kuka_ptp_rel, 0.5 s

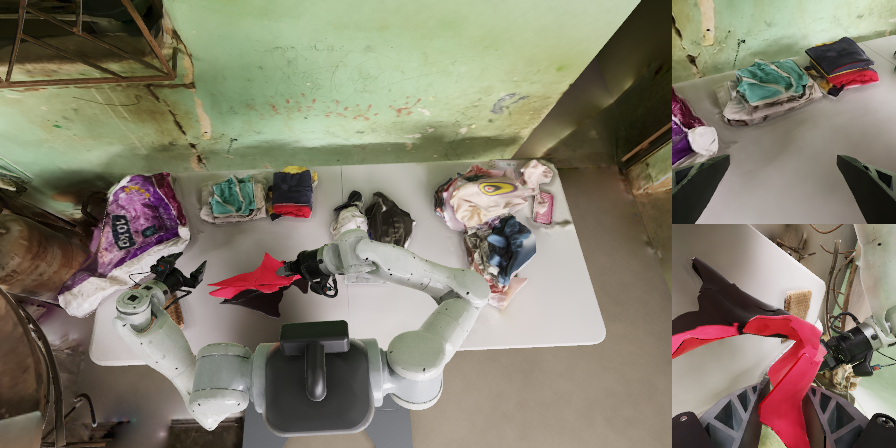R joints -40 -49 35 -129 -25 -29 55, 273 105 309, -1 80 -60, -28 58 77, 20. L joints 102 -73 -140 -114 19 37 -83, 349 405 191, 73 -31 -61, -39 -92 -1, 80. Camera -2 -40 1321, 37 -1 -93, -4 -100 -1

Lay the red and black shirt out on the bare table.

R: PTP_REL {A1 -4.22, A2 -1.55, A3 0.68, A4 9.24, A5 -8.02, A6 -6.87, A7 -5.85}
R: GRIP(0.0)
